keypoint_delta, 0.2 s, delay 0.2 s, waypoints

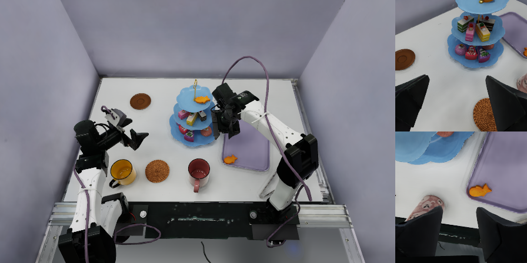R 119 781 453, -13 96 23, 99 10 11, 54. L -220 710 447, 65 16 75, 76 -1 -66, 92. Camera 933, 2 86 52, 100 -2 0

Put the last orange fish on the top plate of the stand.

R482578440622492583602465473 L500500500503500497496501503
